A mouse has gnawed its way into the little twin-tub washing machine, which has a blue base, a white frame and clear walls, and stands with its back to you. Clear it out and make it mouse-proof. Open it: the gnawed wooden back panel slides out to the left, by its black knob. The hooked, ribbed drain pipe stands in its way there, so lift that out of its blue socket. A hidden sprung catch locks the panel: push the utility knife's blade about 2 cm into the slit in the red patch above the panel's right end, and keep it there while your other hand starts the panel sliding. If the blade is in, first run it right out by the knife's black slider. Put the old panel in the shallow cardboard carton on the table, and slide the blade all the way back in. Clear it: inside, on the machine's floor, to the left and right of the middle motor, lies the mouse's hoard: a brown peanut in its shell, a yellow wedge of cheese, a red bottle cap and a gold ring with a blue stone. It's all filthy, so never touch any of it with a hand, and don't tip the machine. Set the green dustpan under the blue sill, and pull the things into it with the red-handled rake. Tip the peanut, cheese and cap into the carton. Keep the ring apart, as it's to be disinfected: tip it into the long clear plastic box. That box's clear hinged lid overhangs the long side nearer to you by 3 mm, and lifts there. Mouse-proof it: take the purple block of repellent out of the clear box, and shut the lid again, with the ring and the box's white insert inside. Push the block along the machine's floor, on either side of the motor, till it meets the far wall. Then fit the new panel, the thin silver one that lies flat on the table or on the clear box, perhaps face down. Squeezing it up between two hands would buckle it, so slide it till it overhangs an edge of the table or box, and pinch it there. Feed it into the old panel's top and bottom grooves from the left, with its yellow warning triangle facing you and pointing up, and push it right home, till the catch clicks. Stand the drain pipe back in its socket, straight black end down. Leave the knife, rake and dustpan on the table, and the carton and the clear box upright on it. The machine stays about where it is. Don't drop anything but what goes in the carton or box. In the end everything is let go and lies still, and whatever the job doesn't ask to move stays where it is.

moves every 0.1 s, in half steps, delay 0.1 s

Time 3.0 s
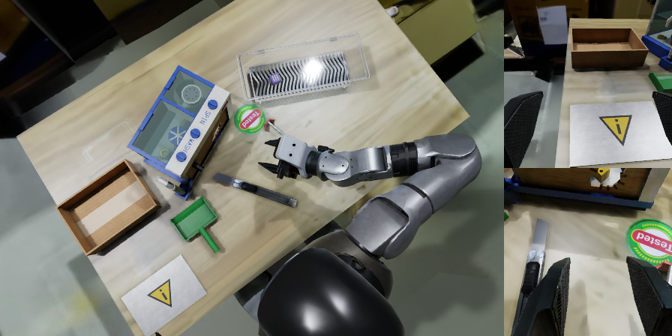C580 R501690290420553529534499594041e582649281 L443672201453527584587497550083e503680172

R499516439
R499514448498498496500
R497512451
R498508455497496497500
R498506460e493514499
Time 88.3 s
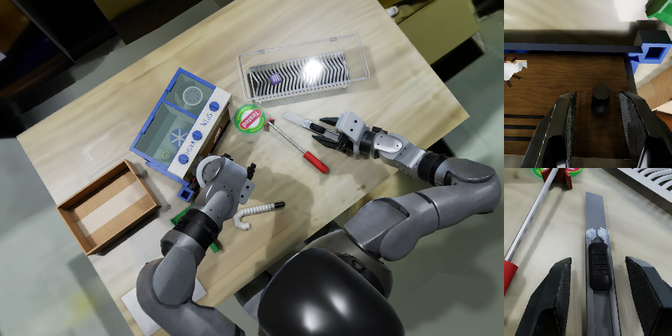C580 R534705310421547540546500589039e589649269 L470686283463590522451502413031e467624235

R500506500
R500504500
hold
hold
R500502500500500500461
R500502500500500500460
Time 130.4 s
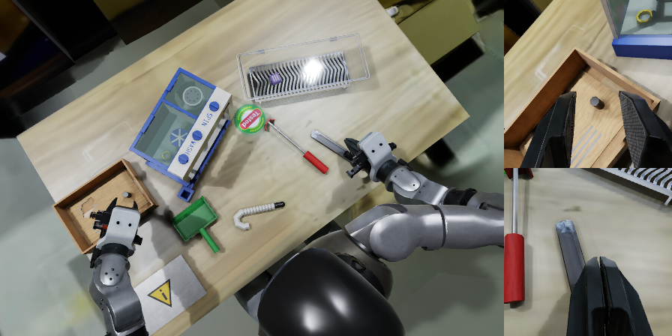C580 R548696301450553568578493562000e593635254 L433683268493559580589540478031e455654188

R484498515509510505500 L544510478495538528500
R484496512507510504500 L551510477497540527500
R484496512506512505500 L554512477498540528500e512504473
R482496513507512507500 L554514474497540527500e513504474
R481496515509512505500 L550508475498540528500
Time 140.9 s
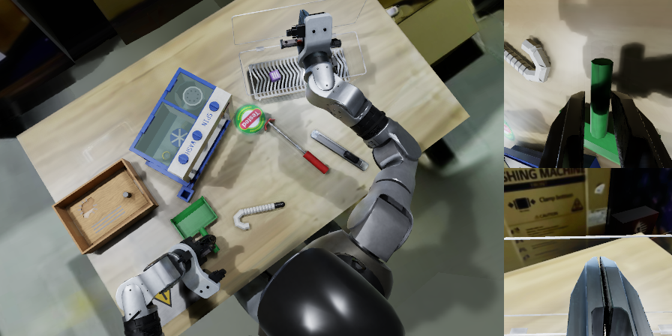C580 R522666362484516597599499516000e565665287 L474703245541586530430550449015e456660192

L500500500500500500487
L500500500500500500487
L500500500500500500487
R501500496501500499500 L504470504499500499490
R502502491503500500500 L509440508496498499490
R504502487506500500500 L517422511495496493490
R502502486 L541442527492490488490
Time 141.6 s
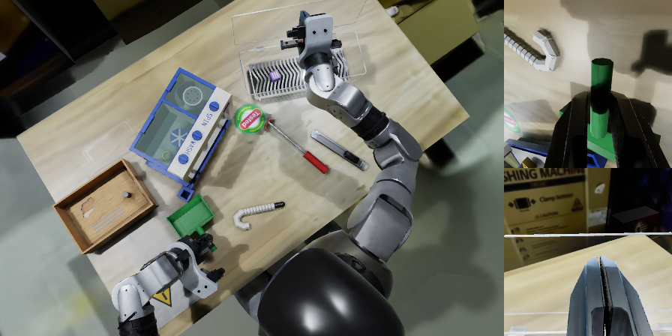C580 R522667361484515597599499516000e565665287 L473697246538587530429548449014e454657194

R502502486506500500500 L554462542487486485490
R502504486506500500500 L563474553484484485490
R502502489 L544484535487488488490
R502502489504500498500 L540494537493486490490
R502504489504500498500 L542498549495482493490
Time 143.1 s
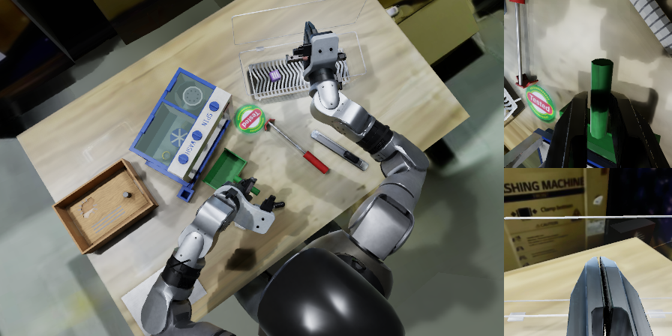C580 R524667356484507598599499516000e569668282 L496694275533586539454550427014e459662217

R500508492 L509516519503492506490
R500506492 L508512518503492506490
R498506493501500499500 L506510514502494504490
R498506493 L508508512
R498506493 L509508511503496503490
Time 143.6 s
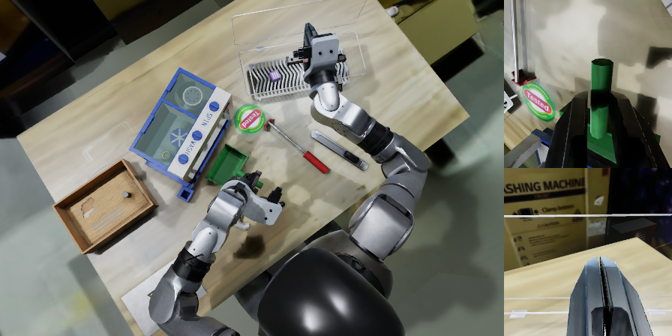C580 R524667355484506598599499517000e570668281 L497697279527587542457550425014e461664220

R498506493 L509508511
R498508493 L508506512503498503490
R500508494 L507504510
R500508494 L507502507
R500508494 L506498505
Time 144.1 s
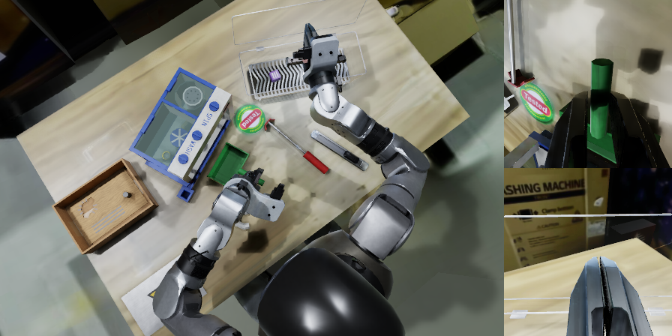C580 R524667355484506599599499516000e570668281 L498699280525587542458549424014e463665221

R500506494 L504498504
R500506494 L504498504
R500506494 L504498504
R498506496 L504498504
R498506496 L504498504
R498506496 L504498504
R498506496 L503498503
R498506496 L504498501
R498504496 L504498501
R500504497 L504498501
L506498503
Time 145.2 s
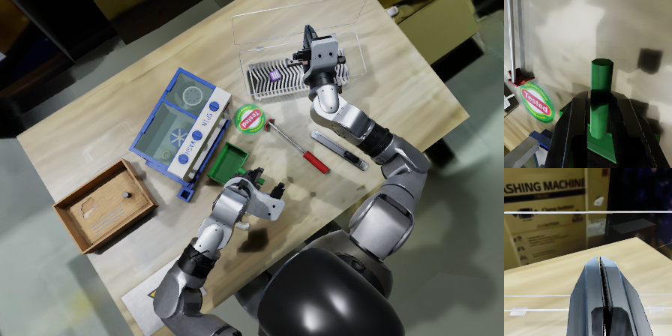C580 R524668354484506598599498517000e570669280 L498699281525587543458549424014e463665221

L506498503
L503498503
hold
hold
hold
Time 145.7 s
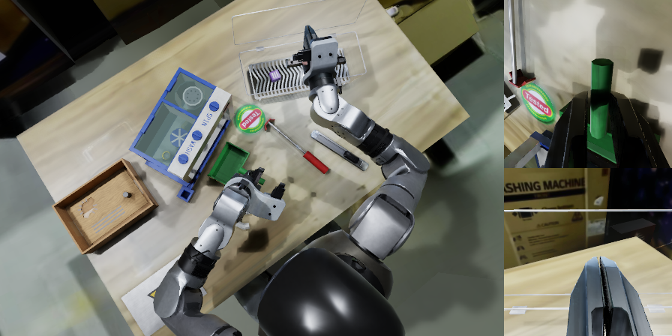C580 R524668354484506598599498517000e570669280 L499699281525587543458550424014e463665221

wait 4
L496514504
L493526507
L493526505
L489518503
L486510506
L483506506500500500490
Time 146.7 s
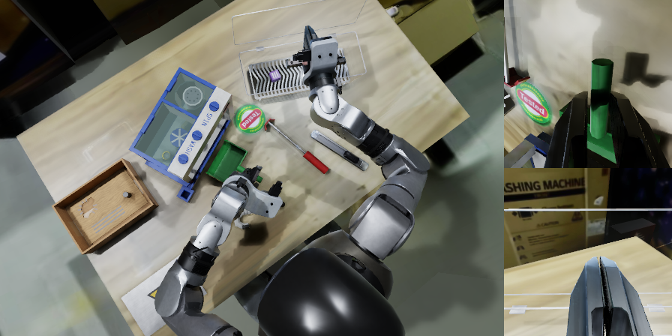C580 R524668354484506598599498517000e570669280 L497703283524587544457550425014e463665222

L487502505
L492500503
L490500505
L489498506
L487498505
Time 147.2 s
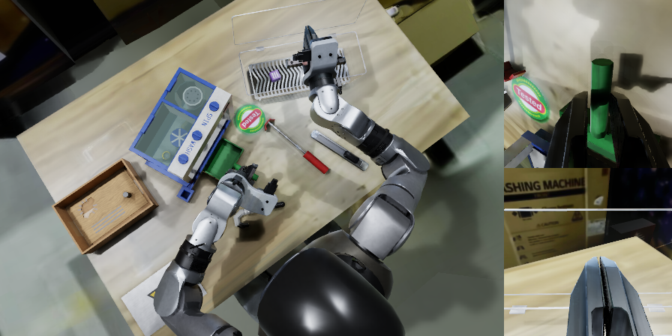C580 R524668354484506598599498517000e570669280 L495703284524587544456550425014e463665222

L489500503
L489500503
L493498502
L496498499
hold
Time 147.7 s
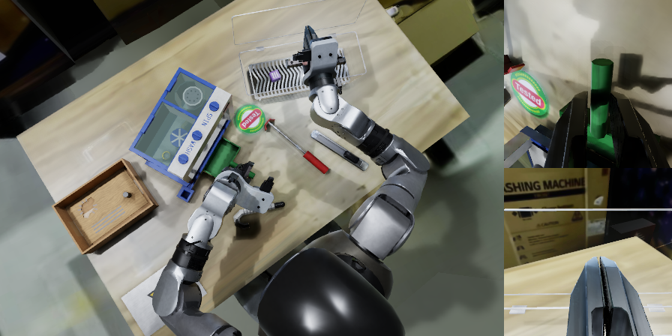C580 R524668354484506598599498517000e570669280 L493703285524586544456550426014e463664222

hold
hold
R503512473497492497536 L499498499499498499519
R509526446493484496536 L499498499499500499519
R510530427490480496525 L500500500500500500514
R502512448493484502507
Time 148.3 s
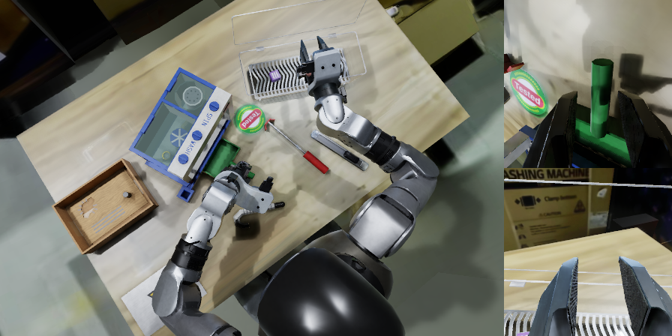C580 R527673348479510597598495521032e574668276 L493703285524586544456550425030e462664222

R502512448493482502500
R506522440492482500500
R510528430489480498500
R502514448494484500500
R503514446494482497500 L494480492
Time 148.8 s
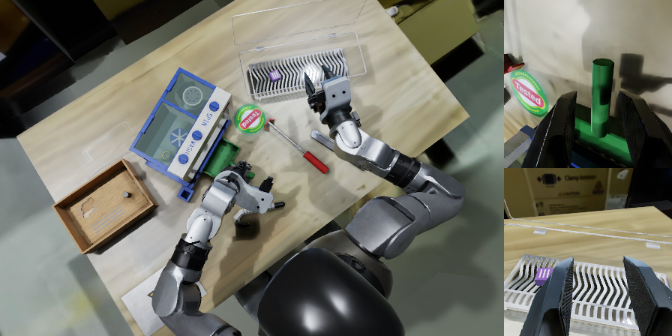C580 R529679334467519593594495535035e583664266 L493703285524586544456550425030e462664222

R507522439491482498500 L489458485
R511532426488480495500 L489440482499498499500
R503522443493484499500 L497450486
R503522440493482499500 L489468476504500493500
R506528435489480498500 L476482464508500488500
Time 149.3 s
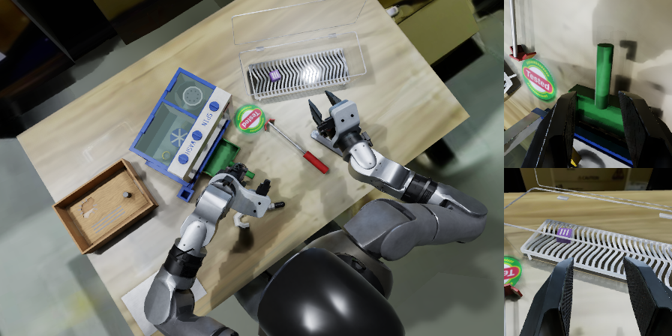C580 R531683321456525586588495546035e589659256 L490695282524586544457550425030e460661219

R511536423487478496500 L471484457514500485500
R505526442491482498500 L485484469512502487500
R506526440490484496500 L486490471514504485500
R511534432487482493500 L480496465515504484500
R515540424486482495500 L473502459515502484500
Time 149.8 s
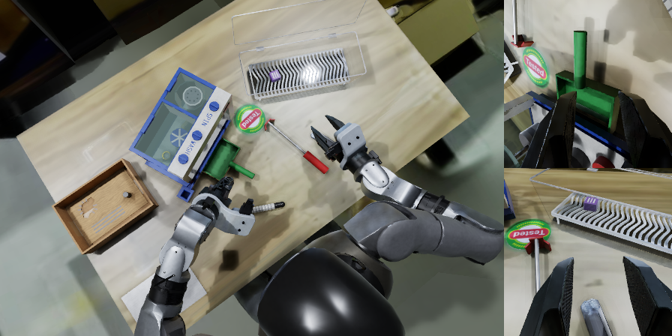C580 R532689308445531577581496559035e591653248 L484694274530581551463559428030e456661207

R510532439489484498500 L485496469515502487500
R509528446490486496500 L488496475514502488500
R509526451490488496500 L486496476512502490500
R510526457491490495500 L485498478509502490500
R508522464493492496500 L487500482508502491500
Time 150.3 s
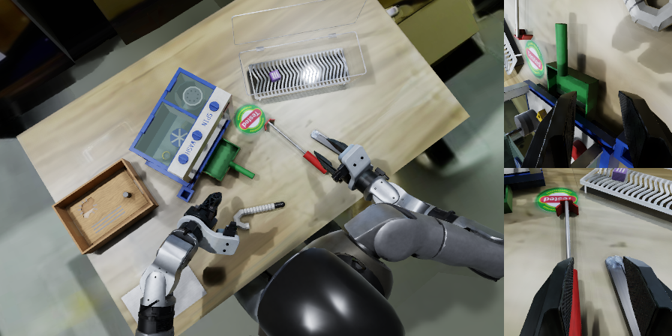C580 R534693296437536568573497569035e592648242 L479695267536573558468569435030e456661196

R509520467493494496500 L489500485505500491500
R510518471491496498500 L491500486504500493500
R510518474491496498500 L491500489
R509516478491498498500 L493500490503498497500
R509516478493498496500 L493502490503498497500e505506488
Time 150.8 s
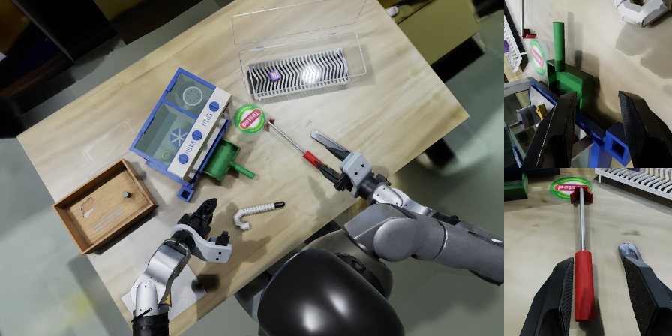C580 R534695292433538564568498573035e592647241 L477695264540569561470572438030e456660192

R509516478493498496500 L493502490503498497500
R509516478493498496500 L491500492503500497500
R509514481493500499500 L494500495
R509512484493502499500e497498486 L494502495
R509512487494502497500 L496502496
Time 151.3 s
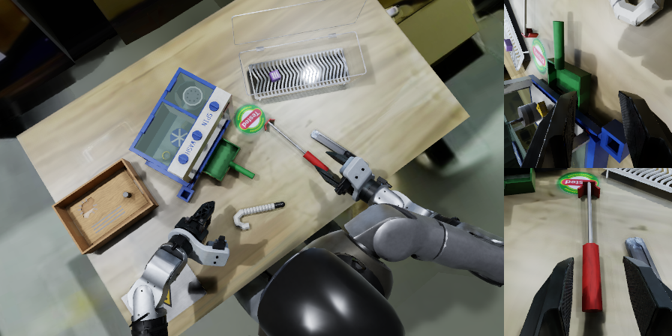C580 R534696289432539562566498575035e592647241 L476695263541567562471574439030e456660190

R509512490494502497500 L496502496
R510510493494502497500 L496502496
R510510493494502497500 L496502496
R508510494494504497500 L497502497
R510510493494504497500 L497502497
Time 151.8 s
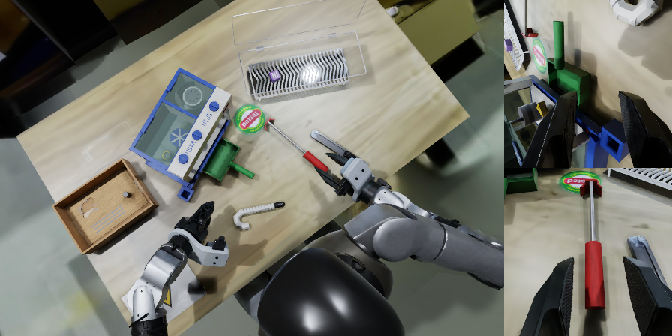C580 R534696289431539561566498575035e591647240 L476695263541567562471574439030e456660190

R510510493494504497500 L497502497
R508510491494502497500 L497502497
R507510493494502497500 L497502497
R508510494494502497500 L497502497
R510510493494502497500
R508508494494502497500
R508508494494504497500
R510510493494504497500
R508508491494504497500
R507508493494502497500
R507508493494502497500
R507508493493502499500
R507508493493502499500
R507508493496504499500
R507508493496502499500
R507508493496504499500
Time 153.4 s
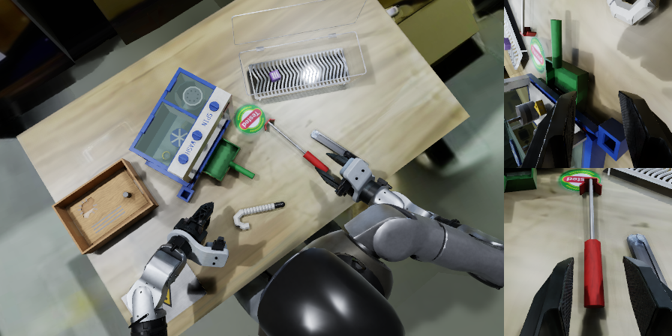C580 R534697289432539561566498575035e591647240 L475695262541567562472574439030e456660190

R507508493494502497500
R507508493494502497500
R507508493493502499500
R507508493493502499500
R507508493493502499500
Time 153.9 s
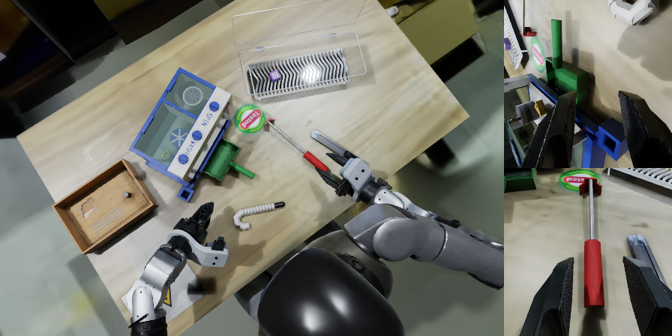C580 R534697289431539561566498575035e591647240 L475695262541567562472574439030e456660190

R507508493494502497500
R507508493494504497500
R507508493496504499500
R507508493494504500500
R507508493494502500500
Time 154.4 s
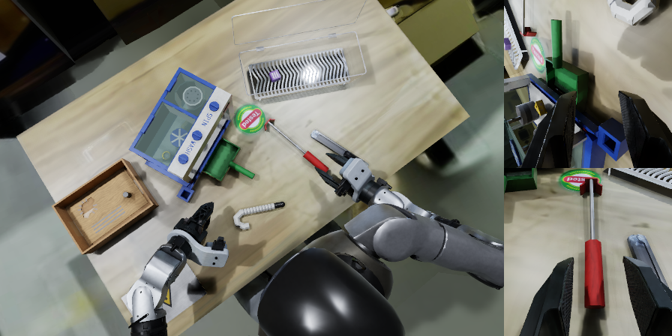C580 R534696289431539561566498575035e591647240 L475695262541567562472574439030e456660190

R508510491493502499500
R510510493493502499500
R508508494494504497500
R508508494494504497500
R507508493494504497500
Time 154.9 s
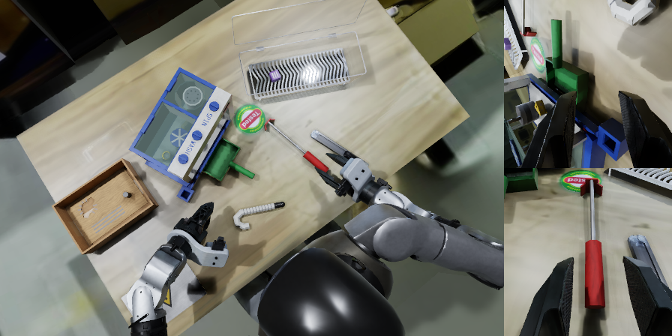C580 R534696289431539561566498575035e591647240 L475695262541567562472574439030e456660190

R507508493493502499500
R508508491493502499500
R499522499493502499500
R492534506493504499500
R489542506491504498500
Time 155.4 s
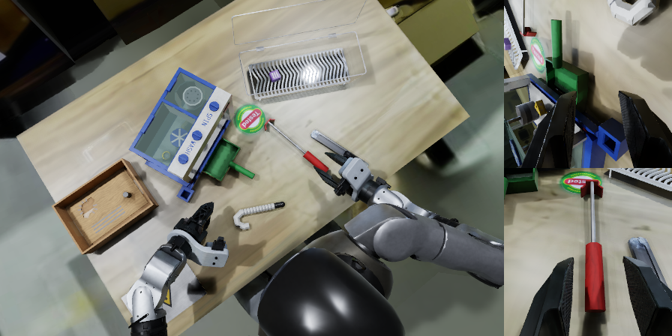C580 R533697290430538561565498576035e591648240 L475695262541567562472574439030e456660190

R496542502488504495500
R499536499488504495500
R500532497490504496500
R500528497490504499500
R501526496490504499500
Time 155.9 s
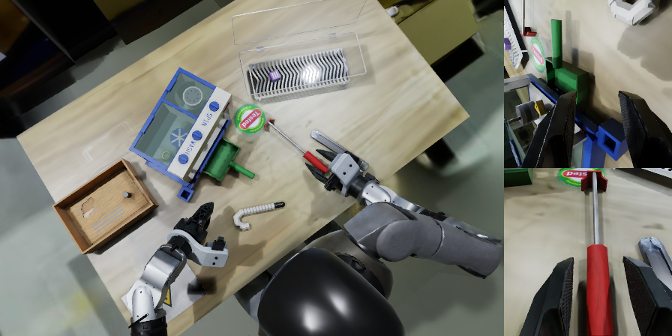C580 R529702292431540560565498576035e590654243 L475695262541567562472574439030e456660190

R501524496490504499500
R503524494491504498500
R501524496491504498500
R504520493491504498500
R505516491491504498500
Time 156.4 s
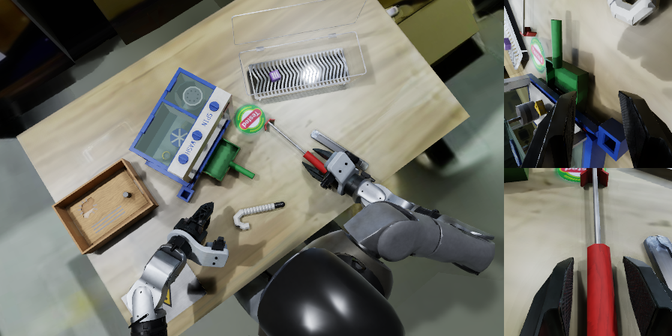C580 R528704293431540560566499576035e589657244 L475695262541567562472574439030e456660190

R507514490491504498500
R505512491493502499500
R505510491492502500500
R505508491493502502500
R505510491493504499500
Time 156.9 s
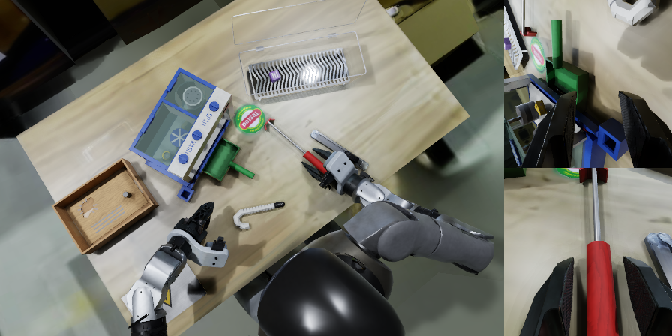C580 R528705293432541560566499575035e589657244 L475695262541567562472574439030e456660190

R507510493493504499500
R505510491493502499500
R504508490494502500500
R504508490494502500500
R505508491494502500500
R505508491494502500500
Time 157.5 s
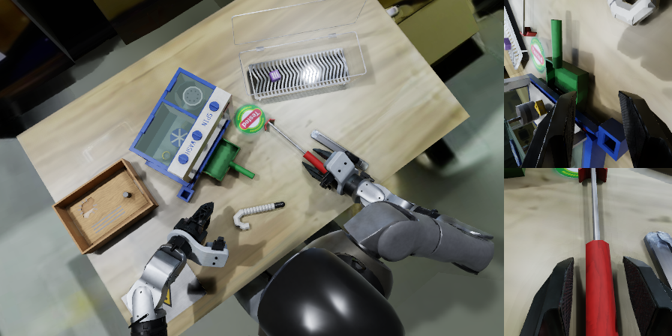C580 R528705293432541561566499575035e589657244 L475695262541567562472574439030e456660190

R505510491493502499500
R505510491493502499500
R505510491493502499500
R505510491493502499500
R505510491493502499500
R505508491493502499500
R505508491494502500500
R505508491494502500500
R505508491494502500500
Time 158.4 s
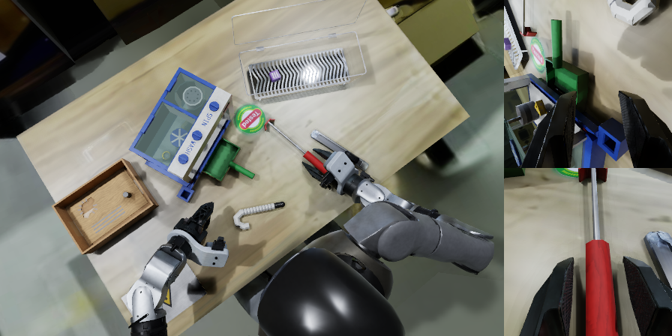C580 R528705293432541561566499575035e589657244 L475695262541567562472574439030e456660190

R505510491493502499500
R505510491493502499500
R505510491493502499500
R505510491493502499500
R505510491493502499464
R504508493494502500464
R504508493494502500479
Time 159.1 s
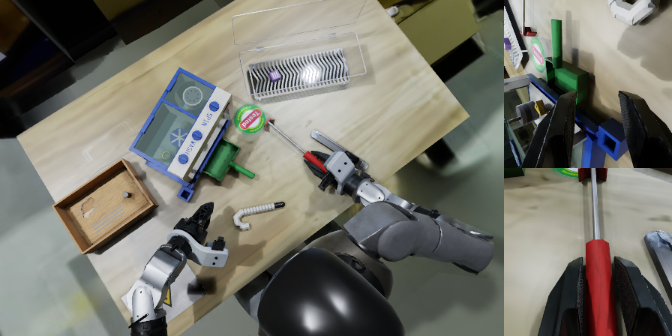C580 R528705293432542560566499575019e589657244 L475695262541567562472574439030e456660190

R504508493494502500484
R504508493494502500484
R504508493496502499484
R504506493
R505506494
R504506493
R504506493
R504506493
R504506493
R504506493
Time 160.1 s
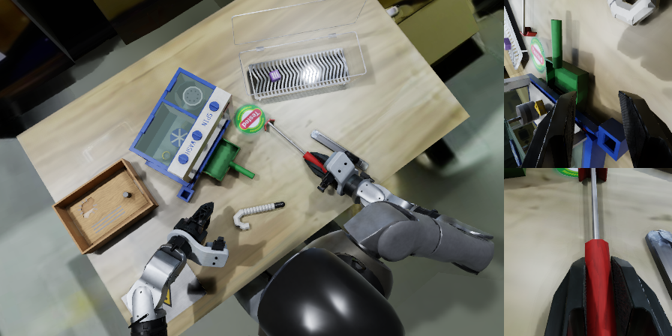C580 R528705293432541560566500575017e589657244 L475695262541567562472574439030e456660190

R503506494
R503506497
R503506497
R503506497
R503506497
R503506497
R503506497
R503506497
R503506497
R504506498
R504506498
R503504500
R503504500
R504504498
R504504498
R503504500
R503504500
R503506500
R499464501501498499490
R494422503503498500490
R466402487504484504490
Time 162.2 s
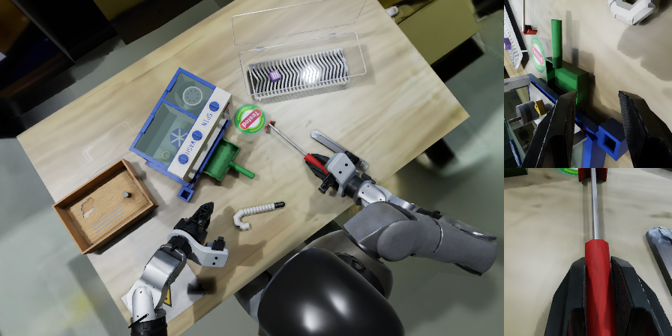C580 R529704292433545559566500575017e590655244 L475695262541567562472574439030e456660190

R431396477510472512490
R418408462508464512490
R419412455506462511490
R433438463505470510490
R452464475503478508490
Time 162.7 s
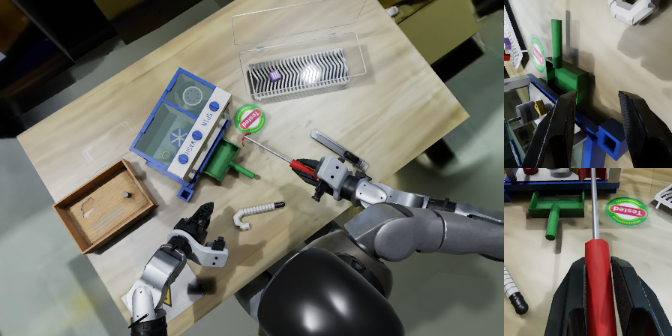C580 R517687284420542544548500588017e593646251 L475695262541567562472574439030e456660190

R467480483503486508490
R471482481502488507490
R471480484503490508490e496504531
R473476486502490510490
R474474490502494513490
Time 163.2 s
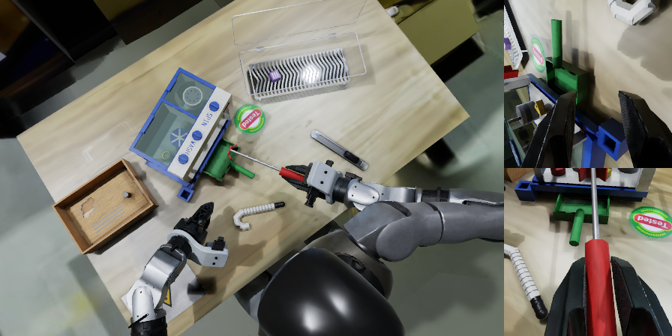C580 R512687281417542536539498592017e592647258 L475695262541567562472574439030e456660190

R475476488500492511490
R475474488502492513490
R478476488502492510490
R481476491502494510490e497500519
R483476495502496510490
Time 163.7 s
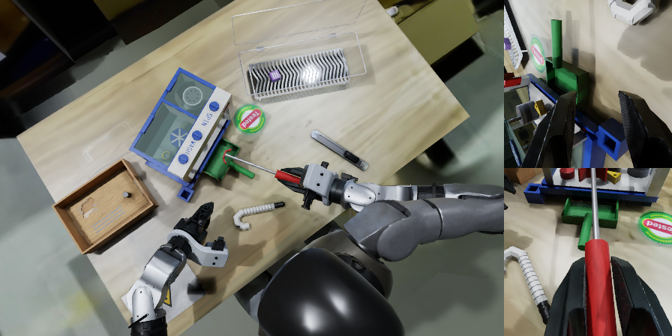C580 R510687279415542533535498594017e592648260 L475695262541567562472574439030e456660190

R486474498500498511490
R486474498500498511490
R486476498502498510490
R486476498502498510490
R486476498502498510490
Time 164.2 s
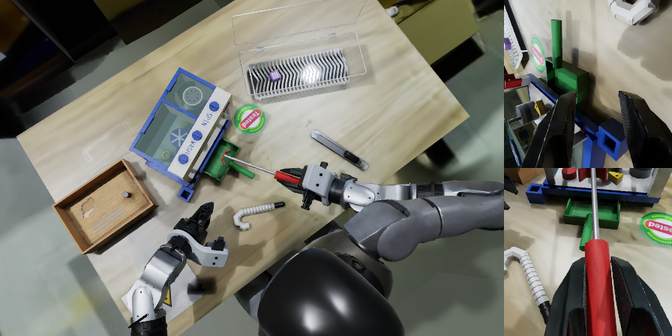C580 R510686279415542533535499594017e591647262 L475695262541567562472574439030e456660190

R487476496502498510490
R487476496502498510490
R487476496502498510490
R487474496502498510490
R487476496502498510490
R486476495500496511490
R487478496499498510490
R489480498500498508490
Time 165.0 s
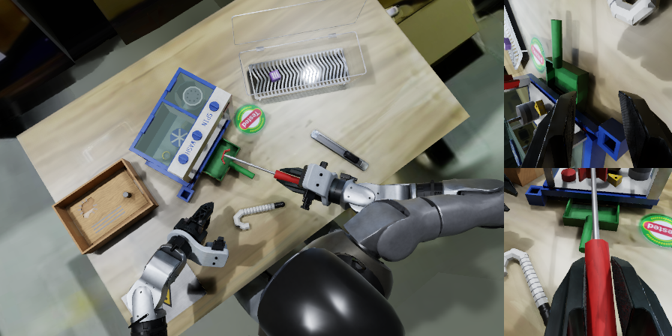C580 R510686279415541533536499593017e591647262 L475695262541567562472574439030e456660190

R490482496502498507490
R490480496502498507490
R488480495502496507490
R488480495500496508490
R488480495500498508490e500506494
R489480498502498507490
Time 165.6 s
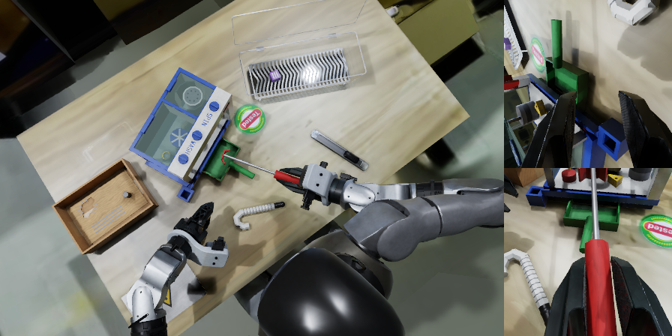C580 R510686279415541533536499593017e591647263 L475695262541567562472574439030e456660190

R489480498502498507490
R487480496503496508490e500502497
R487478496502498510490
R489478498502498510490
R489478498502496507490
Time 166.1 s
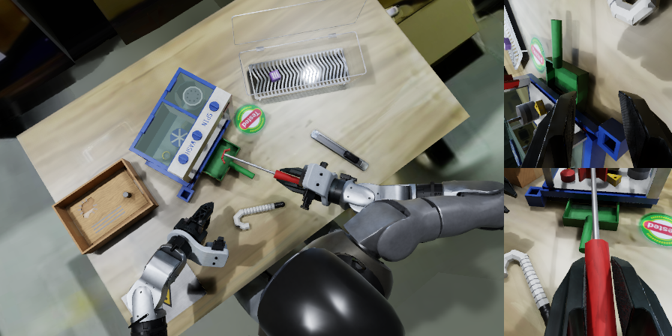C580 R510686279415541533536500593017e591647262 L475695262541567562472574439030e456660190

R489478498502496507490
R490480496502498507490
R490478496502498510490
R488478495502498510490
R488480495500498508490
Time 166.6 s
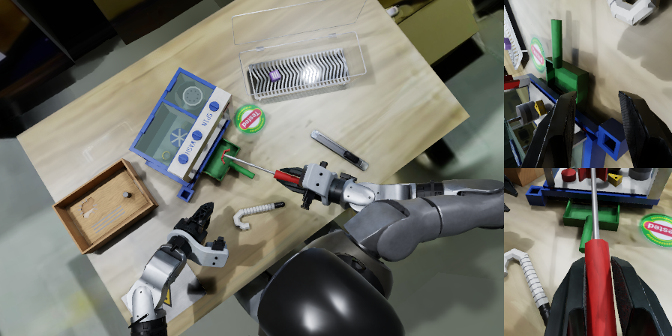C580 R510686279415541533536499593017e591647262 L475695262541567562472574439030e456660190

R490482496502498507490
R489480498502498507490
R489480498502498507490
R488480495502496507490
R488480495503496508490
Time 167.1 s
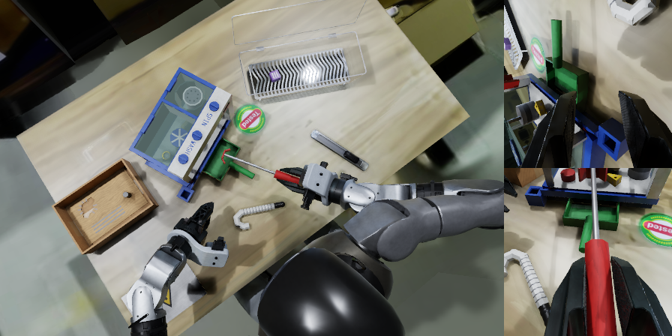C580 R510686279415541533536499593017e591647262 L475695262541567562472574439030e456660190

R487478496503496508490
R487480496500498508490
R487480496500498508490
R488480495500498508490
R490480496502498507490
R490480496502498507490
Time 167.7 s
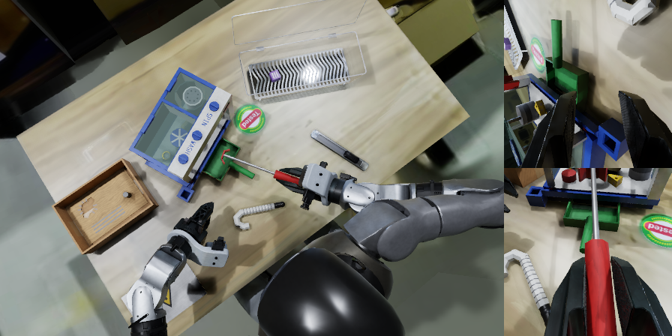C580 R509686279415541533536499593017e591647262 L475695262541567562472574439030e456660190

R488480495500498508490
R488480495500496508490
R488480495500496508490
R490480496503498508490
R489480498503498508490
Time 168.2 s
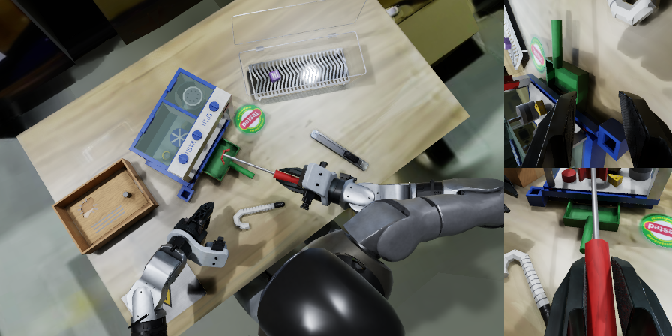C580 R509686279415541533536499593017e591647263 L475695262541567562472574439030e456660190

R490480496502498507490
R490480496502496507490
R490480496502496507490
R489480498502498510490
R489480498503498508490
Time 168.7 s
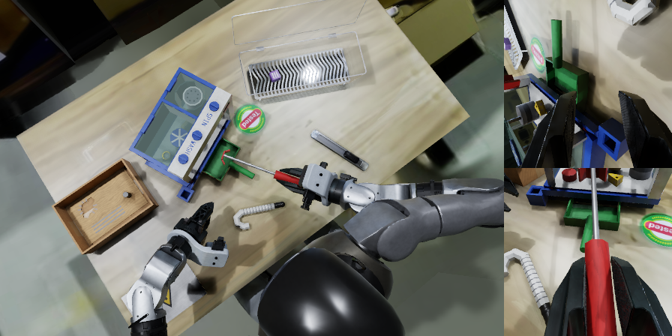C580 R509686279415541533535499594017e591647263 L475695262541567562472574439030e456660190

R490482499502498507490
R490482499502498507490
R491482498502498507490
R490482499502498507490
R490482499502498507490
R490482499502498507490
R490480499503498508490
R490480499503498508490
R490482499502498507490
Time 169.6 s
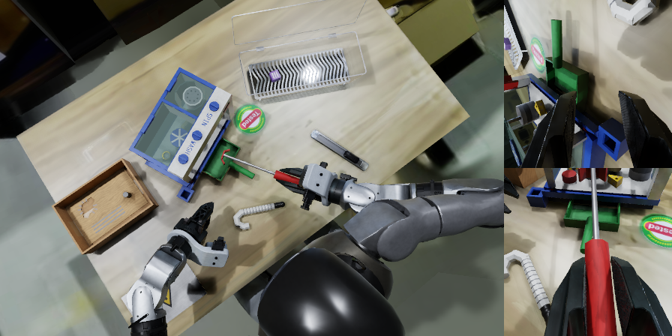C580 R509686279415540533536500593017e591647263 L475695262541567562472574439030e456660190

R491484498503498506490
R491484498502498504490
R491484498500498506490
R490484496500498506490
R490482496500498508490
